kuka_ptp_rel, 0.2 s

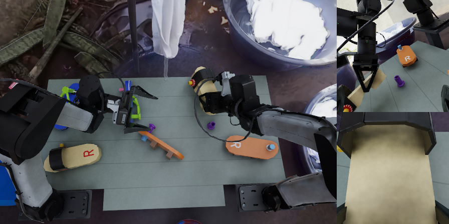R joints 21 98 35 14 -10 19, 343 -172 166, 55 39 -74, 21 -92 -33, 70. L joints -24 122 41 73 82 37, 259 38 250, -27 -96 -2, -84 24 -48, 97. Camera 55 3 883, 31 -3 -95, -3 -100 2

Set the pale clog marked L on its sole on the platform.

R: PTP_REL {A1 -0.71, A2 -1.59, A3 -2.80, A4 1.07, A5 4.03, A6 -1.02}
R: GRIP(29.3)
L: GRIP(98.0)
